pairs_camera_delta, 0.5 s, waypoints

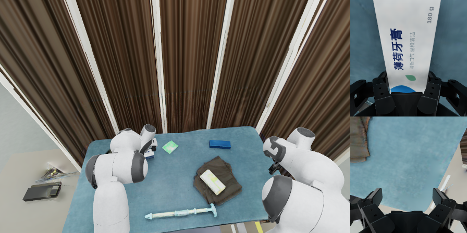R 573 301 1008, 2 71 70, 90 -31 29, 85. L -259 286 1286, -34 66 67, 29 75 -60, 55. Camera 1138, -1 -71 -71

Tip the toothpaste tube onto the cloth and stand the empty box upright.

R: position x=+0 y=+0 z=+0 rotation rx=+0.0 ry=+0.0 rz=+0.1 grip=+1 | L: position x=+1 y=+0 z=-1 rotation rx=-0.4 ry=-0.2 rz=+0.1
